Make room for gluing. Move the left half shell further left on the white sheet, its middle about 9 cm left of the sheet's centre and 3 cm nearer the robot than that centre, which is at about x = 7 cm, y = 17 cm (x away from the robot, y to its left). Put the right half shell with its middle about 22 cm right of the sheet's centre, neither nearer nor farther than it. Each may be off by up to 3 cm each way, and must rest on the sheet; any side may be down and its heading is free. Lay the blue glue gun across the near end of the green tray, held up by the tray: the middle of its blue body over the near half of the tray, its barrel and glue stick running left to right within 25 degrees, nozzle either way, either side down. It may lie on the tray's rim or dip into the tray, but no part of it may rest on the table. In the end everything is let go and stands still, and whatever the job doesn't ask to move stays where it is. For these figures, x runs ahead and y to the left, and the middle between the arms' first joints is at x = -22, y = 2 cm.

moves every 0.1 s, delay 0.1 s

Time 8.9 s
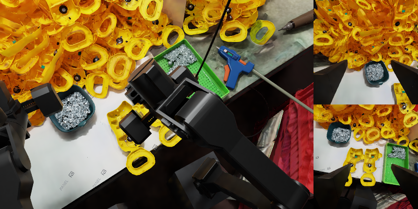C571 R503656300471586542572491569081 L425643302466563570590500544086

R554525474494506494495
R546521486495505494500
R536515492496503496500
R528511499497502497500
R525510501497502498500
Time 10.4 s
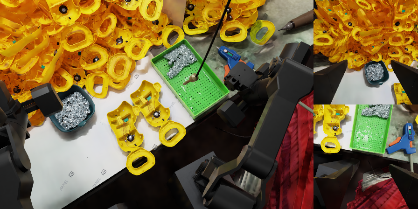C571 R560678318476595520569502572071 L425643302466563570590500544086

R543524548497490498495
R543525548497490498495
R540523545498490499500
R537520543499490501500
R530515535500492502500
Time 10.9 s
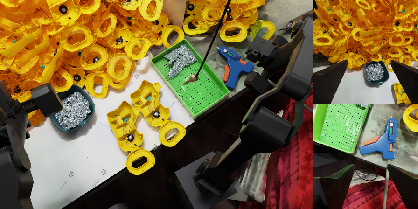C571 R580691343475596513556504583066 L425643302466563570590500544086

R523512528501494502500
R515509519501496501500
R512506515501497500500
R506503508
R502501503
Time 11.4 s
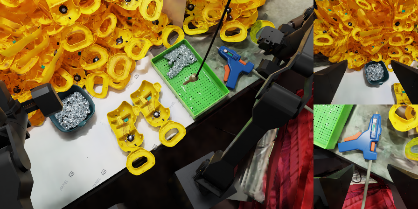C571 R587696352472595512550504586066 L425643302466563570590500544086

hold
hold
hold
hold
hold
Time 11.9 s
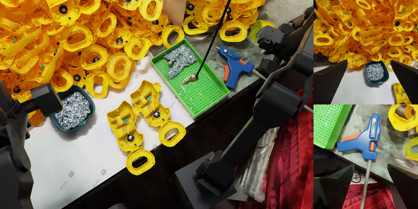C571 R587696352472595511550505586066 L425643302466563570590500544086

R498509502
R497517503500501500500
R495525504500502500500
R495528505500503500500
R494527505
R494524504
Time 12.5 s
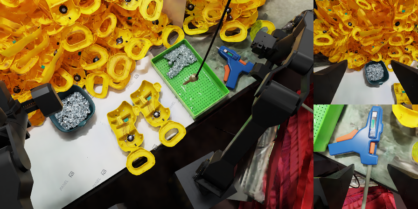C571 R584707354473595512552505585066 L425643302466563570590500544086

R495519502
R495516503
R496512502
R497509501
R499504500500500501460
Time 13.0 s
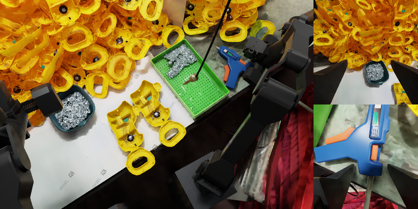C571 R582714355473595512552504585066 L425643302466563570590500544086

R500502499500500501460
R500501500500501500475
R500500500500501500486
R500500500500500500487
R500500500500500500487
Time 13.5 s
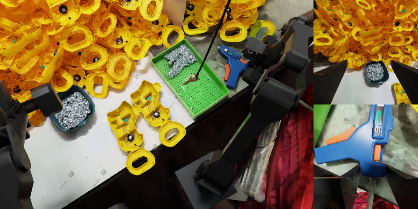C571 R582715355472595512553505585040 L425643302466563570590500544086

R500493501
R501486501
R500476503
R500469503
R500470504
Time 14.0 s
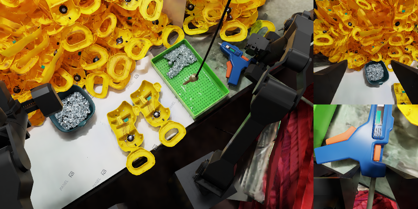C571 R582708356472595512552505585040 L425643302466563570590500544086

R501473504
R500485502
R500494501
hold
R500498501
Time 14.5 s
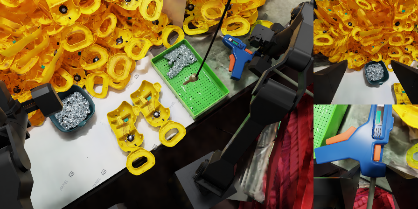C571 R582701357472595511552505585040 L425643302466563570590500544086

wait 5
R493499497500494500490
R486499494500488500490
R478499490499481500490
R475499488499478500490
R471499486499474500490
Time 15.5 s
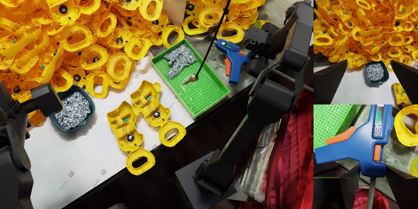C571 R575700354470595505532505595040 L425643302466563570590500544086

R468498485500472500490
R465499483499468500490
R463499483499466500490
R465499484500468500490
R467500485500471500490
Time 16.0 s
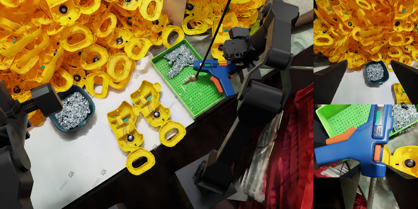C571 R558698345470595489478505598040 L425643302466563570590500544086

R471501486500475500490
R473503486499478500490
R477508489499484500490
R481513490499489500490
R489514494500495500490
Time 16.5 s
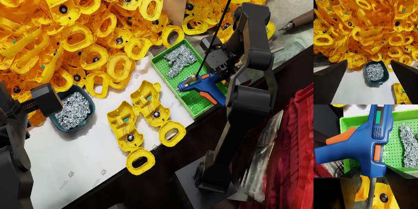C571 R546701339474594479448505585040 L425643302466564570590500544086

R494512497
R498507498
R498502499
hold
hold
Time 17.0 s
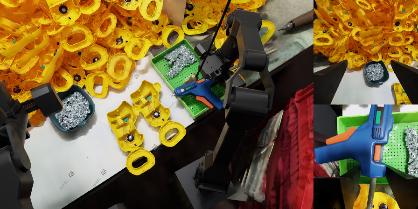C571 R544703338475595479446504584040 L425643302466564570590500544086

hold
hold
R500501499499500500518
R501501499499500500518
R500500500500499500514
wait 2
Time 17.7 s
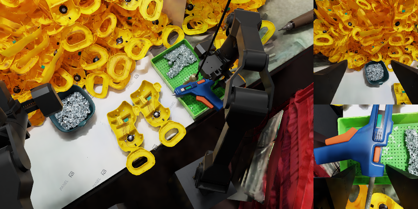C571 R544703337475594479446505584057 L425643302466564570590500544086

hold
hold
R503492502501500498500
R505484503502500497500
R512475505504500494500
R516470505505500493500
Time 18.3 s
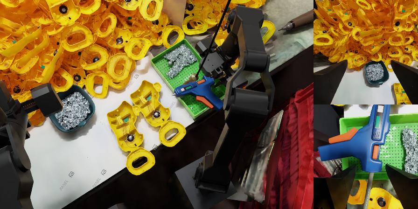C571 R546698339479596482446504584057 L425643302466564570590500544086

R525470505506501490500
R530473505507500488500
R527479504506500489500
R522483502505500492500
R512491501503500496500
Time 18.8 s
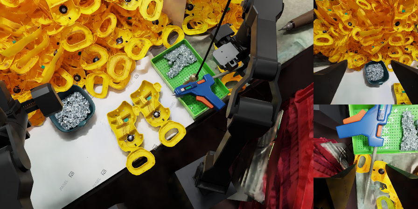C571 R559686342495600493447503585057 L425643302466564570590500544086

R504497500
hold
hold
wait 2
L511509498497500499500
L521519496494500497500
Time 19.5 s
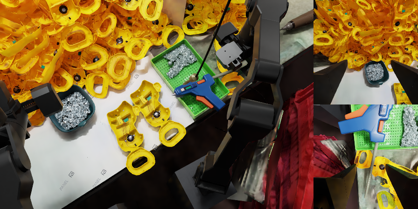C571 R560685342496600493447503585057 L426644302467564569590500543086

L533531494490499495500
L539536493488499494500
L546543491485499494500
L550546490484498493500
L553548490484498493500
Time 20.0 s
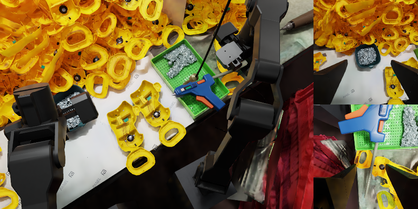C571 R560685342496600493447503585057 L448663298473581553590501544086

L552547489484498492500
L551546490484499493500
L549545490484499493500
L543540491487499494500
L537534492489498495500
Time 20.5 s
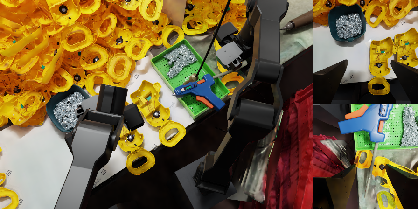C571 R560685342496600493447503585057 L472685294483594529588502547086

L528525494491499496500
L522519496493499497500
L511509499497499498500
L503503500
hold
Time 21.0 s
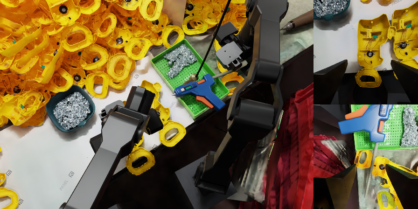C571 R560685342496600493447503585057 L481693292487597520588502548086

hold
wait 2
L499509502
L498518503
L497525504
L497527506
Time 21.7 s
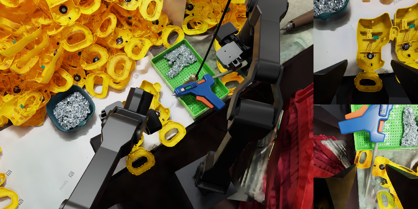C571 R560685342496600493447503585057 L481698293487597520588502548086

L497526506
L498524505500499500500
L498520504
L498516504
L498511503
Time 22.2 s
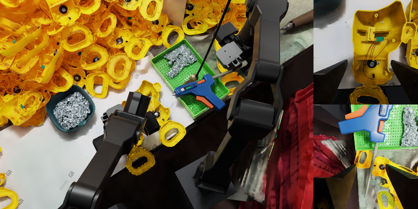C571 R560685342496600493447503585057 L479710295487597520587502549086

L499509502
L499505501500500500470
L500502500500500500470
L500500500500500500484
L500501499499500500490
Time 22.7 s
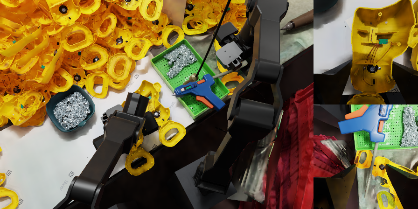C571 R560685342496600493447503585057 L479712296487597520587502549066

L500500500499500500490
L500500500500500500490
L500493499
L501486496
L501476496
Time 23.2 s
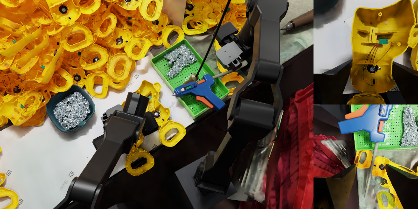C571 R560685342496600493447503585057 L479709295486597520587502548066

L501471494
L501471495
L501475495
L501485498
L500495499
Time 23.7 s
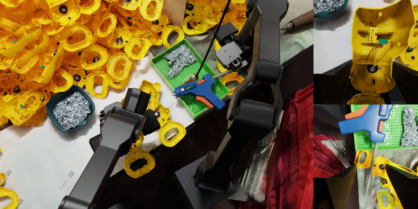C571 R560685342496600493447503585057 L480697293487597520587502548066

hold
hold
hold
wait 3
L489498497
L477497494
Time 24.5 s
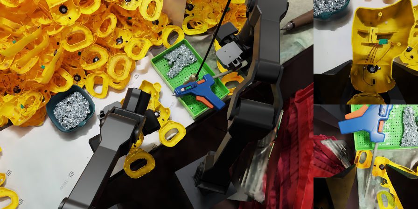C571 R560685342496600493447503585057 L478697293487597520587502549066

L466497491
L461498488
L453496486499500501490
L448496484
L442495483
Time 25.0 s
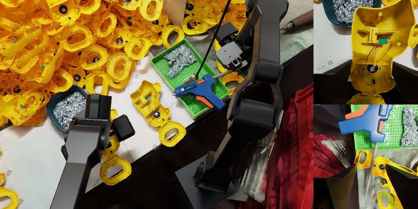C571 R560685342496600493447503585057 L457695286486597519587503550066

L440495482
L439496482
L439497482499500500490
L445506484
L451516486
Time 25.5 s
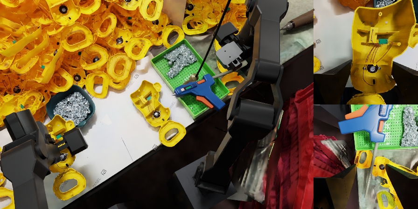C571 R560685342496600493447503585057 L428694276487597519587502550066

L467527490
L478533494
L487531497
L490527497
L494519498
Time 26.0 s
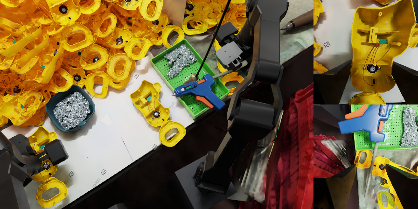C571 R560685342496600493447503585057 L416708273488597519587501550066

L497514499
L499507499
L500503500
hold
hold
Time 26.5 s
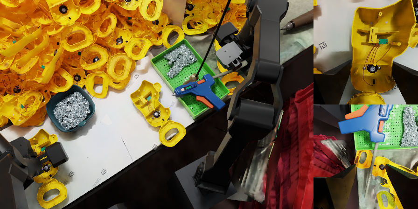C571 R560685342496600493447503585057 L416711272488597519587501550066

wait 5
L500500500500500500521
L500500500500500500521
L500500499500500500515
hold
hold
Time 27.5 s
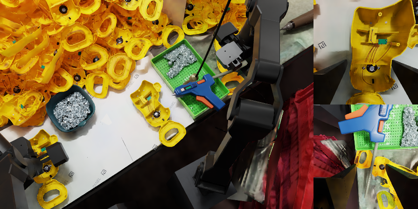C571 R560685342496600493447503585057 L416711272488598519587501550085

hold
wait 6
L502489498
L503479496
L507465495
L512458493
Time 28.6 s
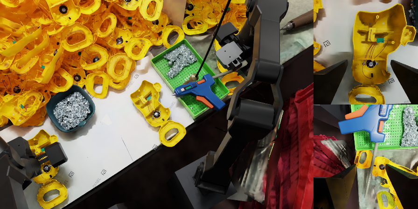C571 R560685342496600493447503585057 L417704271488597519587501550085

L531464506502498497492
L550475516502497494492
L560489525503496493488
L562497529504497493493
L562502530504497493487
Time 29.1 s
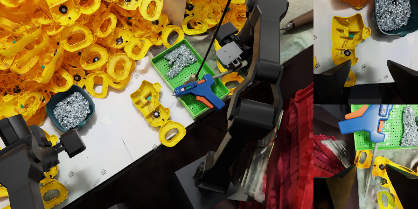C571 R560685342496600493447503585057 L440693280495597523585492553063

L562502531503496493495
L562502531503496492487
L562502531503496492500
L560501531504497493487
L559502530504496493500
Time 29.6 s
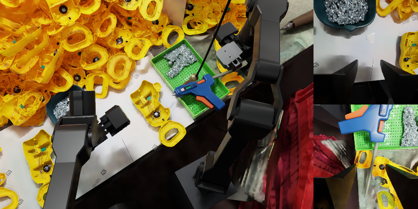C571 R560685342496600493447503585057 L470694296505596528580479557044

L550502525503497494490
L543501522503497495500
L531501516502498497493
L524501513501499498500
L512501507
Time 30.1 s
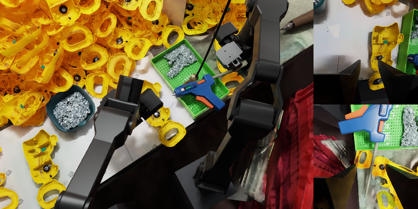C571 R560685342496600493447503585057 L489695307510594533576472559027

L504501502
hold
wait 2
L500510504
L502520508500499500500
L503527510
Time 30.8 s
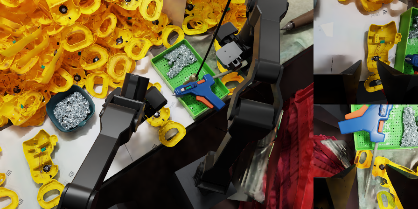C571 R560685342496600493447503585057 L491699309510594533575471559029

L503527511
L502524509
L502520508
L502514506
L501510504
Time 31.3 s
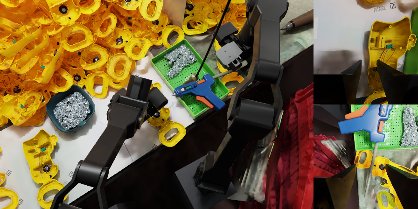C571 R560685342496600493447503585057 L492710313510594533575471560029

L500505501500499500471
L500502501500500500471
L500501500500500500485
hold
hold
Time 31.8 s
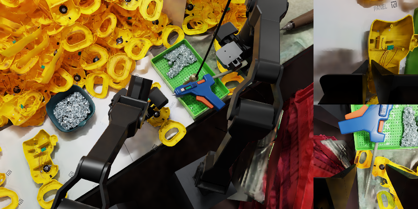C571 R560685342496600494447503585057 L492711314510594534575471560004

hold
L497496498
L495491496
L494486496
L494484496
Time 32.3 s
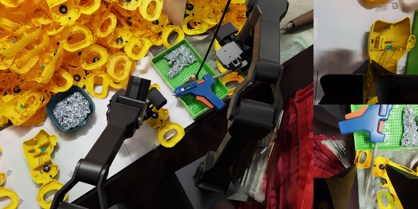C571 R560685342496600494447503585057 L490708312509594533575472560003

L497488498
L499495500
hold
hold
hold
L501498501
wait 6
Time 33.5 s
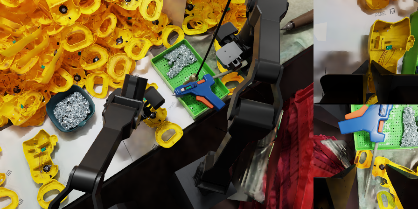C571 R560685342496600493447503585057 L489705312509594533575471560003

hold
L490499502501504498498
L481498503501508496498
L473499504502511495498
L471500504502513495498
L477506503501510496498
L484513502501506498498
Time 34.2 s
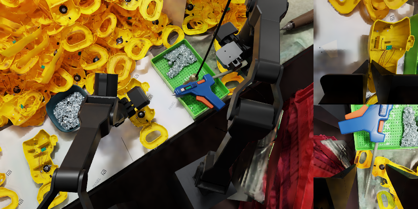C571 R560685342496600493447503585057 L478705313523591534581463545003

L492515500
L496513499
L499507499
L500503499
hold
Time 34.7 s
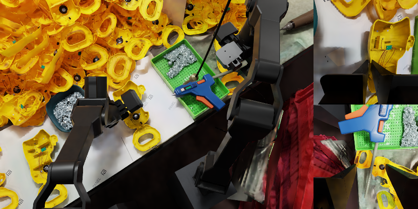C571 R560685342496600493447503585057 L476710313524591534581462544003

hold
L500500500499500500522
L501501499499500500522
L500501499500500500518
hold
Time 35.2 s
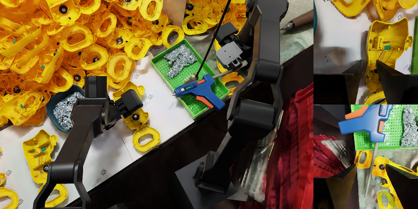C571 R560685342496600493447503585057 L476710313524591533581463544026

hold
hold
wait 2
L498493498
L496486495
L493477492
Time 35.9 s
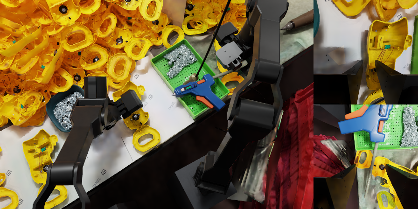C571 R560685342496600493447503585057 L475707312524591533581462544023

L492472489
L491468487
L490467487
L492473489
L494478492
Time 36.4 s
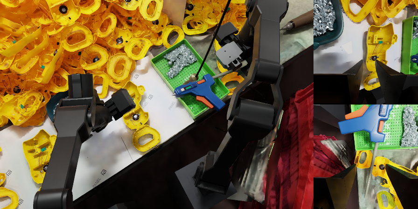C571 R560685342496600493447503585057 L471692307524591533581462544023

L496489495
L499496499
L500500500
hold
hold
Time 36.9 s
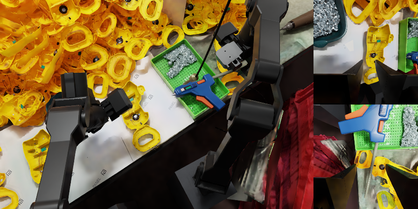C571 R560685342496600493447503585057 L470689306524591533581462544023

hold
hold
hold
hold
hold
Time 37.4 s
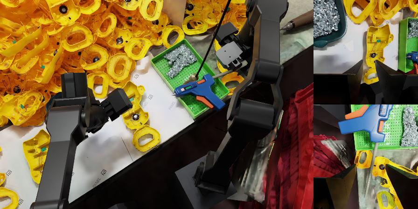C571 R560685342496600493447503585057 L470689306524591533581462544023

hold
hold
hold
hold
hold
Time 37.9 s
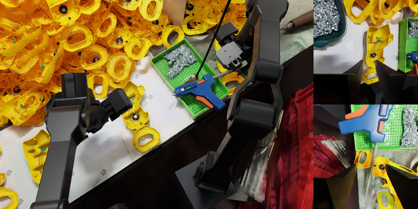C571 R560685342496600493447503585057 L470689306524591533581462544023

done
